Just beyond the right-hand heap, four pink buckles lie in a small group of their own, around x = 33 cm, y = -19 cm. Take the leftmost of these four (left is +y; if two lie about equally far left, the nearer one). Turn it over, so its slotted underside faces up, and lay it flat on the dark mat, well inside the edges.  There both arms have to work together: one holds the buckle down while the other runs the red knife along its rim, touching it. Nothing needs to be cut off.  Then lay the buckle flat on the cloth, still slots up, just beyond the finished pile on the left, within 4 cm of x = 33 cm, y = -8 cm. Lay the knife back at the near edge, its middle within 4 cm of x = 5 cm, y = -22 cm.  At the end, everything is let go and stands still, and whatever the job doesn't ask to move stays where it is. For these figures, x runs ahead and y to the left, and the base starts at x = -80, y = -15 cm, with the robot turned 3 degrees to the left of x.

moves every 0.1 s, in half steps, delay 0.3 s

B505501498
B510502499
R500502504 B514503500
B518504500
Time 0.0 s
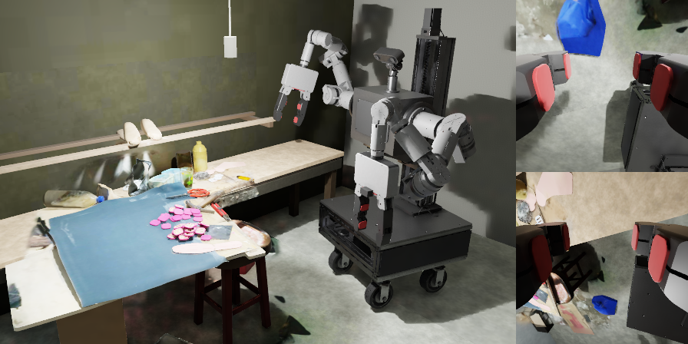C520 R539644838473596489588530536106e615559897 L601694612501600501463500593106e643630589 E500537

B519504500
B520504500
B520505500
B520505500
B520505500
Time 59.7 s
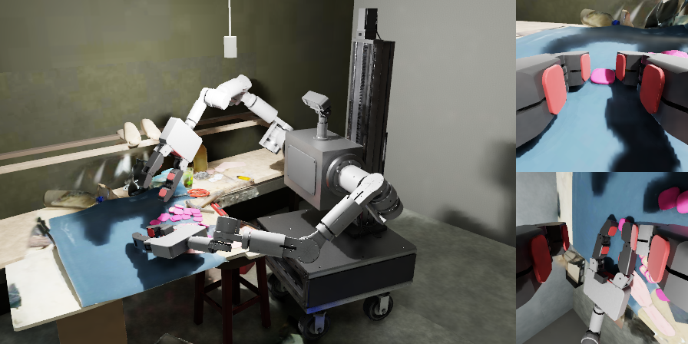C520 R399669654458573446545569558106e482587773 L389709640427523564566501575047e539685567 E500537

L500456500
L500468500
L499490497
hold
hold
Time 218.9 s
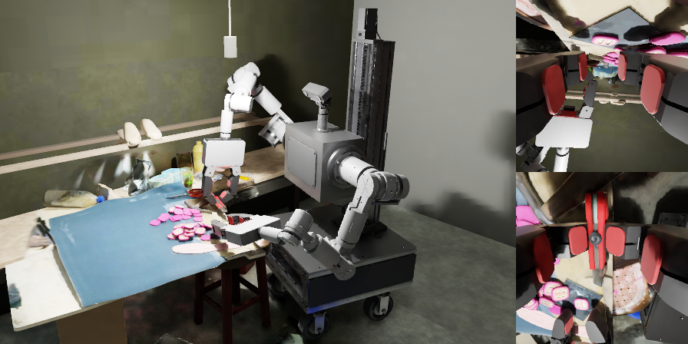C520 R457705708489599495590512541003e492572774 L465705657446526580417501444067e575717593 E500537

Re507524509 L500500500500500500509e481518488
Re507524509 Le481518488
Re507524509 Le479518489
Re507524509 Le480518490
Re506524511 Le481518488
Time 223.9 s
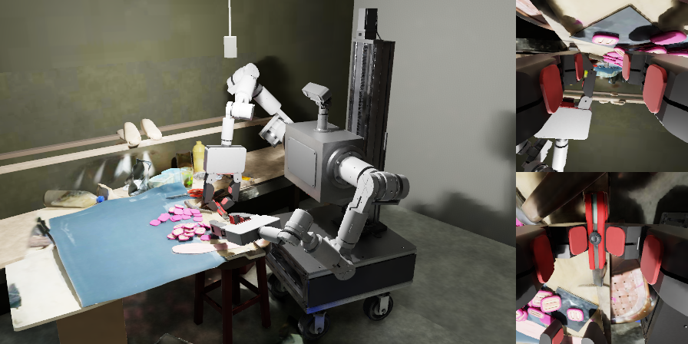C520 R458713708489599495590512541003e491573772 L465705658446526580417501444070e574717593 E500537

R500500500
R500500500 L500500500500500500507
hold
hold
R500500500500500500523 L500500500500500500510
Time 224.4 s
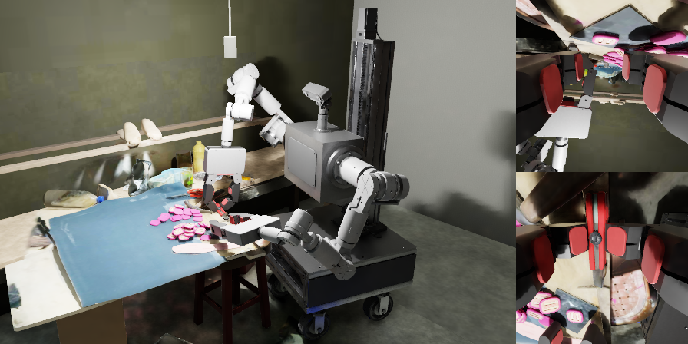C520 R458714708489599495590512541003e490573772 L465705657446526580417501444074e575717593 E500537

R500500500500500500523
R500496500500500500539
R500496500500500500521
R500500500500500500507 B500500500
R500500500 L502500501500500500505
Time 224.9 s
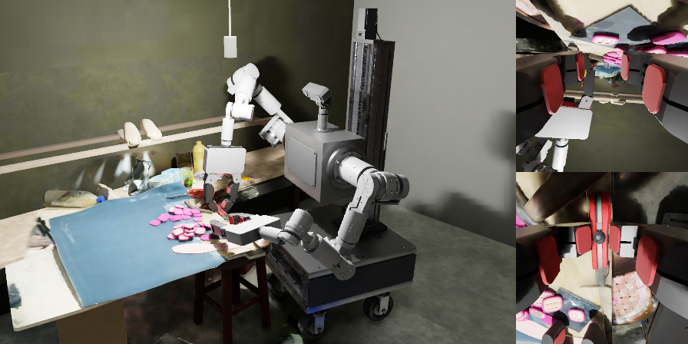C520 R457713708488599494590513541030e491573772 L465705657446526580417501444072e574717593 E500537

R501500503
R501498503
R502498501 L500500500500500500510
R502496501
hold
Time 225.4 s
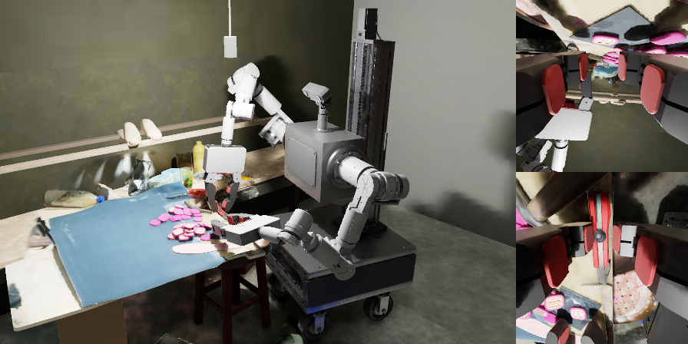C520 R457712707488599494590514540044e491573772 L465705657446526580417501444066e574717593 E500537

L500500500500500500507
hold
L500500500500500500505
hold
hold
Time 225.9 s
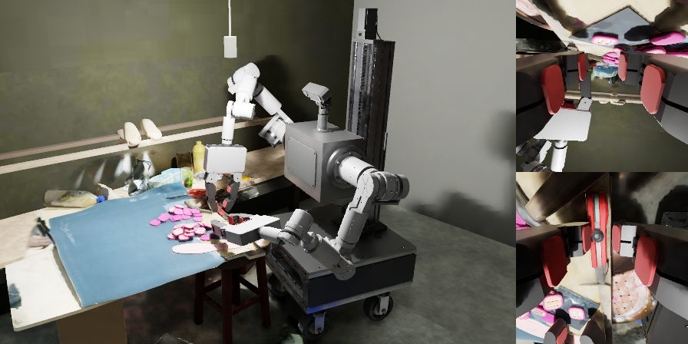C520 R458712708488599494590513541046e491573772 L465705657446526580417501444067e574717593 E500537

L500500500500500500508
hold
hold
L500500500500500500508
hold
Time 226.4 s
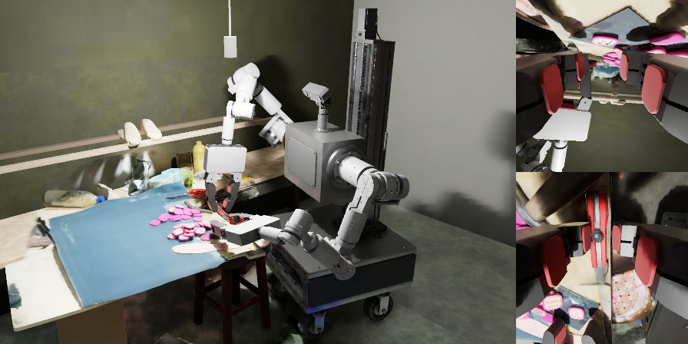C520 R458712708488599494590513541046e491573772 L465705657446526580417501444066e574717593 E500537

hold
hold
hold
L500500500500500500507
hold
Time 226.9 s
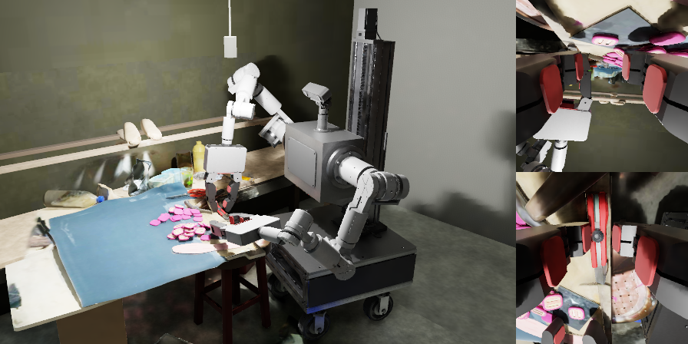C520 R458712708488599494590513541046e491573772 L465705657446526580417501444067e574717593 E500537

hold
L500500500500500500509
hold
hold
hold
